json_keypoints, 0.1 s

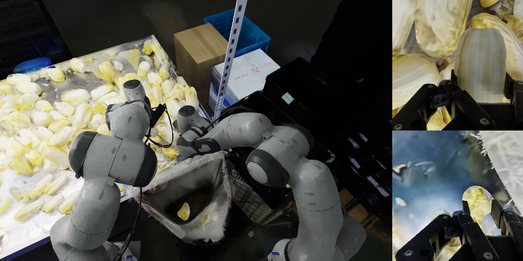R 513 55 14, 0 0 -100, -99 12 0, 33. L 603 274 84, 0 -1 -100, -90 44 -1, 57. Camera -85 31 1121, 55 -1 -84, -2 -100 0
{"right": {"points": [513.0, 55.9, 134.1, 539.4, 52.2, 14.1, 486.6, 58.8, 14.1]}, "left": {"points": [602.6, 275.1, 203.7, 568.6, 291.3, 83.4, 637.8, 257.5, 83.9]}}

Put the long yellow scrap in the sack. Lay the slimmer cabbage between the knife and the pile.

{"right": {"points": [513.3, 55.9, 133.9, 523.3, 54.4, 13.9, 503.2, 56.9, 13.9]}, "left": {"points": [602.7, 275.0, 203.8, 585.8, 283.0, 83.8, 619.1, 266.7, 83.8]}}
